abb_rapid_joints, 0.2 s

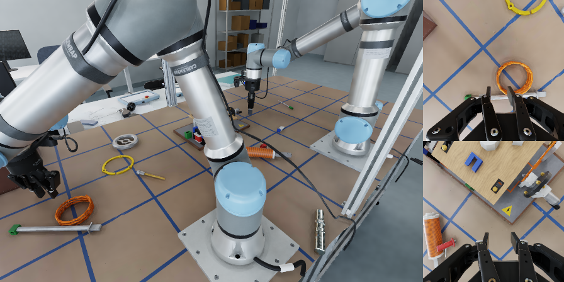R joints 101 -85 118 -122 -88 -30, 428 -144 119, -4 4 -100, 66 -75 -6, 48. L joints -34 -109 -103 -57 86 97, 441 760 101, 4 -4 -100, -66 -75 0, 38. Camera -235 641 579, 66 -52 -54, -63 -78 -1
T_ROB_R: MoveAbsJ [100.8,-85.3,117.7,-122.1,-87.9,-30.1], vmax, fine, tool0;
T_ROB_R: g_MoveTo 47.7;
T_ROB_L: MoveAbsJ [-34.1,-108.8,-103.4,-57.5,86.3,96.7], vmax, fine, tool0;
T_ROB_L: g_MoveTo 37.8;

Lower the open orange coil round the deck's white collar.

T_ROB_R: MoveAbsJ [92.8,-86.1,120.0,-118.6,-84.8,-49.4], vmax, fine, tool0;
T_ROB_R: g_MoveTo 47.1;
T_ROB_L: g_MoveTo 38.1;
